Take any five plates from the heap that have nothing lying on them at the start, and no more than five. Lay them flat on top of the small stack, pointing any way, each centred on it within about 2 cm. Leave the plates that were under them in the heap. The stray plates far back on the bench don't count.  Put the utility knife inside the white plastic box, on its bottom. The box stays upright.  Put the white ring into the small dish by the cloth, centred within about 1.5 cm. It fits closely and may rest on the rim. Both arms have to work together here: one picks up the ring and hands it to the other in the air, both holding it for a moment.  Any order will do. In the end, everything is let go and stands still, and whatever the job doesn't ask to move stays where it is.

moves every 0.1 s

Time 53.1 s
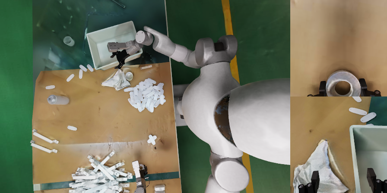C586 R456700320425560472465499594071e578692324 L499748135495599514595500531050e560629126

L502502499499500500493
L502502499499500500493
L501495500
L501489501
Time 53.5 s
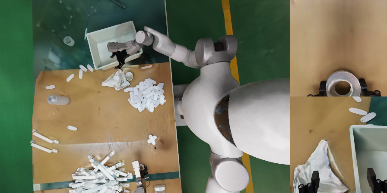C586 R456700320425560472465499594071e578692324 L499747135496599513595500531050e560628126

L498479508
L497472515
L494470520
L493471521
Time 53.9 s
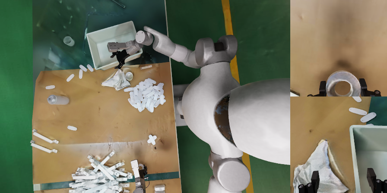C586 R456700320425560472465499594071e578692324 L498737141496599513595500531050e564625125

L495483512
L498494503
hold
hold
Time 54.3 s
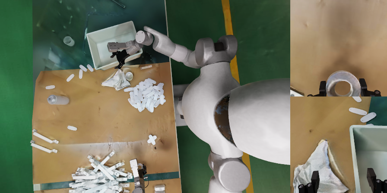C586 R456700320425560472465499594071e577692324 L497734143495599513595500531050e565624124

R499501491497498500500 L498491513506500501490
R499501482494496499500 L495482525512501503490
R498501481494496499500 L493482523511501504504
R498501482495496499500 L494482523511501503500
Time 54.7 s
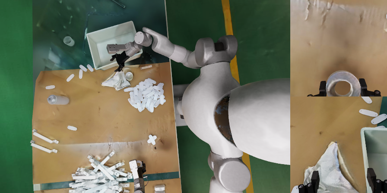C586 R456700314427558465461505592071e576692323 L495728151492596527595499530050e567624124

R499501480494495499500 L494480528513501503490
R499501481494496499500 L493481525512501503490
R499500482494496499500 L494481525511501503504
R500500479493495499500 L493479527512500504500
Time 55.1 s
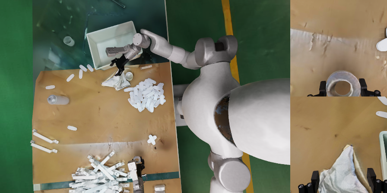C586 R455701306430556455455514588071e575693322 L492719163489589545596498529050e568623124

R500500481494496499500 L494481525512501504490
R501500481493496498500 L495481524512501503490
R502500480492496498500 L495481527513501503504
R501500482494496498500 L495482525512501503500
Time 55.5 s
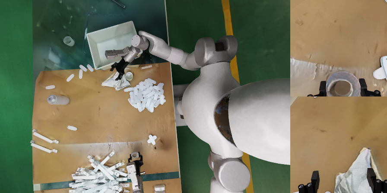C586 R456701299434553446450523584071e573693320 L490711174485578561596498527050e569624123

R502500478492495497500 L495483526512501503490
R503499474490494497500 L494482529513501503490
R502499483494496498500 L497490517507501502504
R503499483494496498500 L497492516506501502500
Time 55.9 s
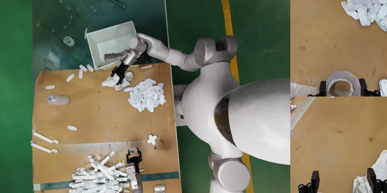C586 R457700290440549436446534577071e571693319 L488704183483568572597498526050e568624124

R505498477490495497500 L495487525510500502490
R506498473488494495500e497499503 L494487530512501503490
R507498472488494494500e496499505 L495489530512502503504
R508499476490494494500 L494491529512501502500
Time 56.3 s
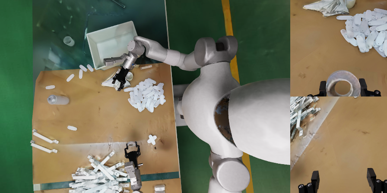C586 R460699279450541424443550565071e570693319 L485698195481553583597497524050e565626125

R509497475488494493500 L493491529512500503500
R509496476487494492500 L494493530512501503500
R509495477487494492500e496499503 L494494530512501503500
R508495479487495492500e497499505 L494496530511501503490
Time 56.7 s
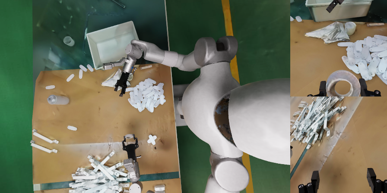C586 R465697269461530413444567548071e568693318 L482694208480536591597498522050e559630127

R508498484489496491500 L494498531511501502490
R508497485488496491500 L493499532512501502504
R508494485487496491500 L494500531512501502500
R507495488488497489500e497498510 L494501531512501502500
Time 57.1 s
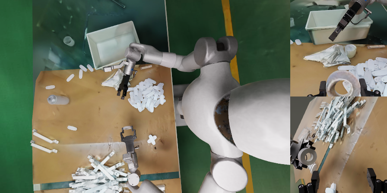C586 R468695263469518407452582531071e567693318 L479693221480519596598498520050e551636131

R505494489488497489500e498495524 L494502531512501503500
R505502495491497489500 L494502532512501503500
R505502497491498489500 L493502531512501502500
R502501499495499493500 L497502519507500501500
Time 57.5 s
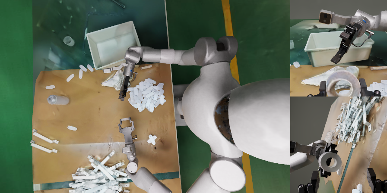C586 R470693260474507404464592516071e566691326 L477693233481501598598499519050e543645138

R501503500496499494500 L498503516505500501500
R501500500493499493500e498496512 L496500518507500502500
R500501500494499493500 L497501520507501501500
R500502501498500496500 L498502511504501500500
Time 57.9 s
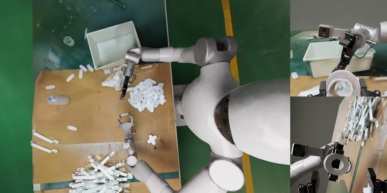C586 R470693260475501403473596508071e565690329 L476693239482492598598499518050e540650143

R499499500498500496500e499496510 L498501509504500501500
R500499501497500496500e498495512 L497500509504500501500
R500503503498500496500 L498501510503501500500
R499501501498500497500 L498500508503500501500
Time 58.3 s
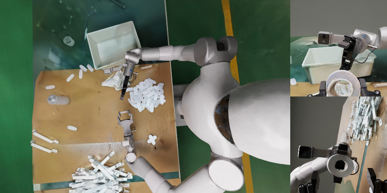C586 R470692260475499403478597504071e565689332 L474692243482487598598500518050e538653147

R499500500498500497500e498495510 L499501507503500501490
R499499501497500497500e497493515 L499501506503500500504
R500504502 L498500506
R499502502499500498500 L498501506502500501500
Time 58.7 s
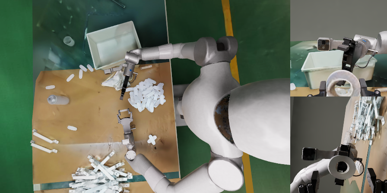C586 R470692260475496403481598501071e564687335 L474692245483484597598500518050e537655149

L498501504
Re498496507 L500501502501500500490
Re498496507
L500501500500500499504
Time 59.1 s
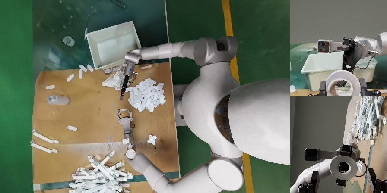C586 R470692261475495403482598500071e564686336 L474693246483482597598500518050e537656150

hold
hold
hold
R501501489
R502503477
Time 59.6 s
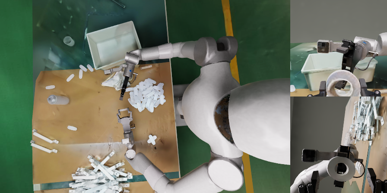C586 R470693258475497403482598501071e564687336 L474693246483483597598500518050e537656150

R503499481
R503499484e497495509
R503500483e496493512
R505503484
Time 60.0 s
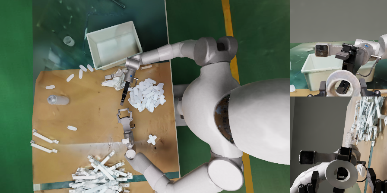C586 R470694251475496403482598501071e563686336 L474693246483483597598500518050e537656150

R503500489
R502498490
R502498490e496495508
R502498491e495493511
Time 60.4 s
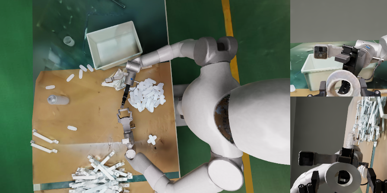C586 R471694247475495403483598500071e563686337 L474693246483483597598500518050e537656150

R503501494
R502499493
R502498494
R502498494e497497505
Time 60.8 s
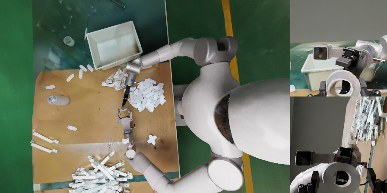C586 R472694245475496403482598500071e562685338 L474693246483483597598500518050e537656150

R501498494e496496506
R501500497500499500471
R501499499500500500471
R501499500500500500482
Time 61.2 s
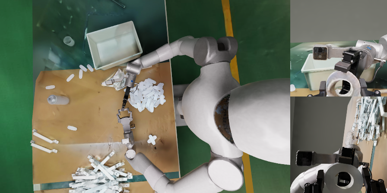C586 R472694244475496403482598500056e561684339 L474693246483483597598499518050e537657150

R501500500500500500486
R501500500500500500486
R501500500500500500486
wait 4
L500499500500500500514
L500499500500500500514
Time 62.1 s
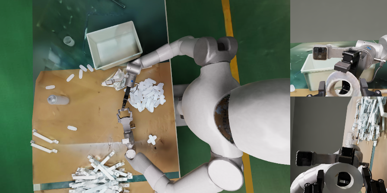C586 R472694244475496403482598500056e561684339 L474693246483482597598500517056e537657150

L499500500500500500511
L499500499
hold
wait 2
L499500498500499500508
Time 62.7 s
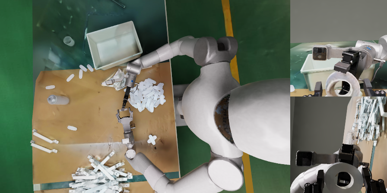C586 R472694244475496403482598500056e561684339 L474693246483482597598500517064e537656150

L499500497500499500508
R498500509 L502500490500500500505
R496500519 L504501482
R494503528505500502490 L504502475
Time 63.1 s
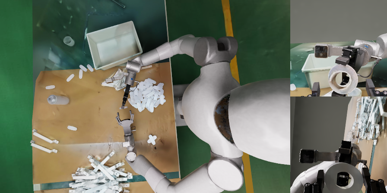C586 R472694249476496403482598501056e561683342 L475692241483482597599500517070e539656148

R495504530509499503490e495481526 L504502473
R496504530513498505490e493477530 L503502472
R498505529517497507490 L503502472
R500506528518497507490 L504503472
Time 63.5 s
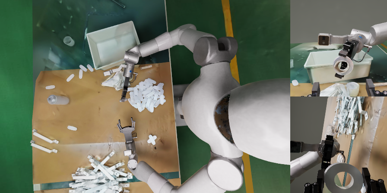C586 R471697260479515403475595520056e559674352 L477693230483482597599500517070e543655144

R501507528517498507490 L504503472
R502509528517498506490 L503503472
R503511527517497506490e499473523 L503502473
R504512526517497506490e499472522 L502502484
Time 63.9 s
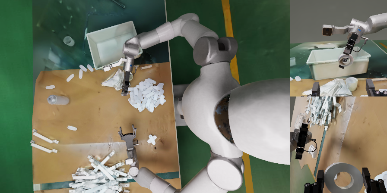C586 R473702271480536409466585541056e559666360 L479693220483482597598500517070e546655141

R504512527517497507490 L500502494
R505511526517497507490
R506512525517497506490
R506513525517497506490
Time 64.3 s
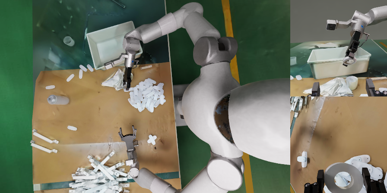C586 R475707282480556420456568559056e560657367 L479693219483482597598500518070e546654141

R506513525517497506490
R506513525517497505490
R507513525516497505490
R507513525516497506490e504477510
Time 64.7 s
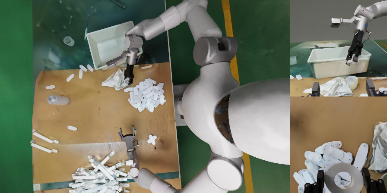C586 R477713292477572435449548571056e562649371 L479694219482482597598500518070e546655141

R507514525517497506490e503477509
R507514525517497506490
R505512524516497506490
R505508514510499503490
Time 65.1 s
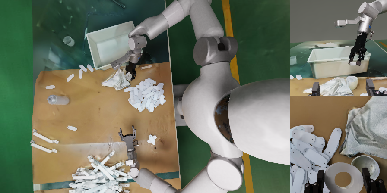C586 R479718302472584453443525578056e564642373 L479694219482482597598500518070e547655141

R504506512508499502490 Le504504500
R504508514510498503490 Le504504500
R504508515510498503490
R504505507505499501490
